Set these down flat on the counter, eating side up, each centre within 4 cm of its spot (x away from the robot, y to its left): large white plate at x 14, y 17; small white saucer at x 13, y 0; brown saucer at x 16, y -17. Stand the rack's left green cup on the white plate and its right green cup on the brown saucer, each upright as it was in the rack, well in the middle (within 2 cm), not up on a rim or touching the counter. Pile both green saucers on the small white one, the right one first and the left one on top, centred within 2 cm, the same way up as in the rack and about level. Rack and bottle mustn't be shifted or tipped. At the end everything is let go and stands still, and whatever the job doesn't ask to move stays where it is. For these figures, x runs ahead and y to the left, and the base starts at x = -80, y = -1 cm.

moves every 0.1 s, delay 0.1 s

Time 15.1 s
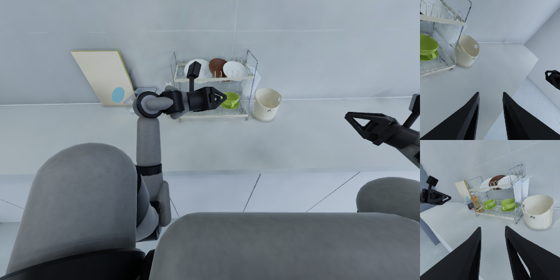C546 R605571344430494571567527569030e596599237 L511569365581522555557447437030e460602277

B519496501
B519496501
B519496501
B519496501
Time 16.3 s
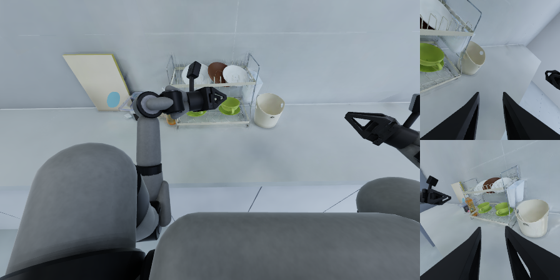C545 R605570346430494571568527568030e595597240 L511568369581522554556447436030e460600280

B519496501
B519496502
B519496502
B519496501
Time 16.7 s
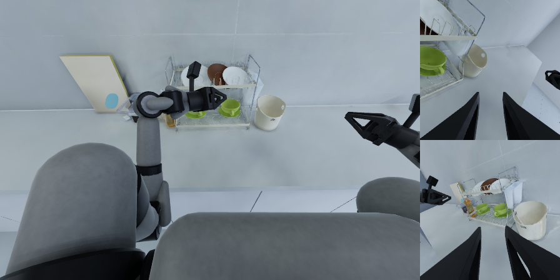C546 R606571346430494571567527569030e597599239 L512569368581522554557447437030e461602280

B519496501
B520496501
B520496501
B520496501
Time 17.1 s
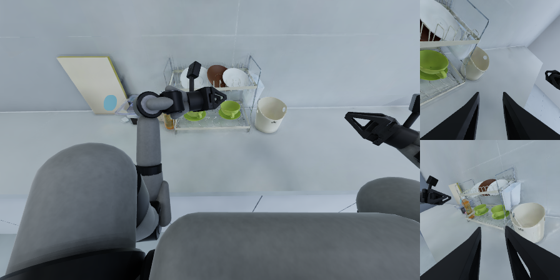C546 R604574348429494570567527569030e596602241 L510572369581522555557447437030e459605280

B519496501
B519496501
B519496501
B519496502
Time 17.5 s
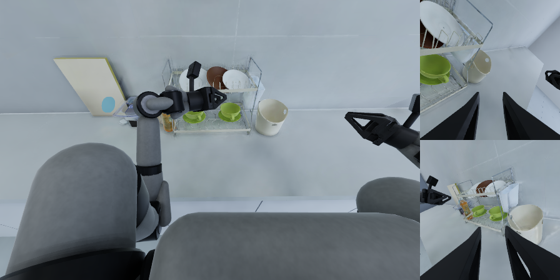C546 R609573343430494571568527568030e600601237 L516571366581522554556447436030e464603277

B519496502
B519496501
B519496501
B520496501
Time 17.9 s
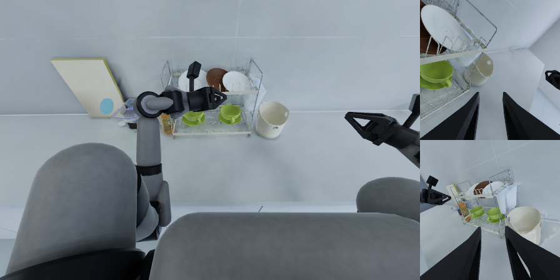C547 R606570342431494572568527568030e596598235 L512568365582522554556447436030e460601277

B520496501
B520496501
B519496501
B519496501
